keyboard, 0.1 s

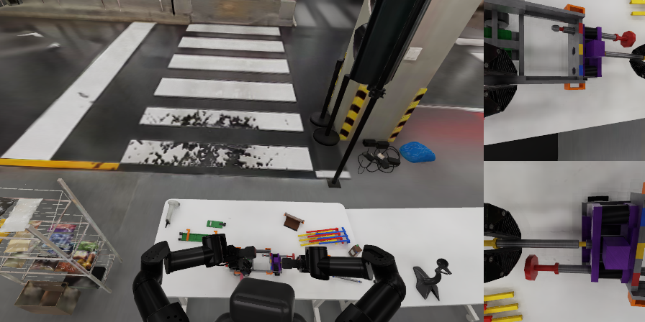R 355 1339 520, 0 93 38, 2 -38 93, 11. L 78 1311 476, 51 86 -1, -2 0 -100, 12. Camera 1398, 2 72 69, 100 -3 0

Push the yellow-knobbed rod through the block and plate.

R> a2 r1 x11 L> x12
